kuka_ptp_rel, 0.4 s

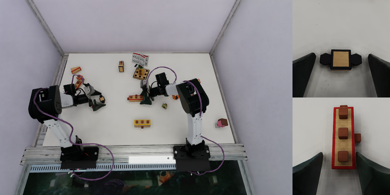R joints 21 119 62 3 -61 -48, 335 -28 20, -6 91 -40, 100 5 -5, 53. L joints 12 110 39 16 71 53, 339 225 19, 38 -88 -26, -91 -40 2, 86. Camera -154 -36 928, 48 -3 -88, -2 -100 2

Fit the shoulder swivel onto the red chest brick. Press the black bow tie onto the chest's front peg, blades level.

R: PTP_REL {A1 -1.65, A2 -3.72, A3 1.49, A4 -7.53, A5 -0.76, A6 -1.96}
R: GRIP(54.0)
L: PTP_REL {A1 0.91, A2 -2.23, A3 0.72, A4 -5.15, A5 0.44, A6 2.30}
L: GRIP(86.1)
